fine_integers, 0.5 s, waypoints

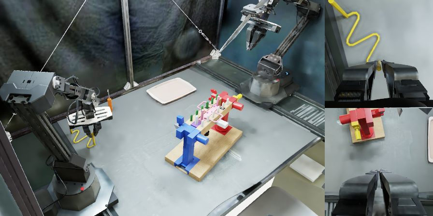R -2 -289 304, -1 44 -90, 100 1 -1, 0. L 193 321 53, 26 -7 -96, -26 -97 0, 6. Camera -573 586 755, 63 -49 -60, -62 -79 0
-197,-28895,30377,-19590,-19675,-4439,0,19290,32087,5307,30511,-4068,4132,625

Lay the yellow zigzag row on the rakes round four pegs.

-192,-28888,30368,-19594,-19678,-4437,0,19165,32069,7744,30510,-4133,4122,0
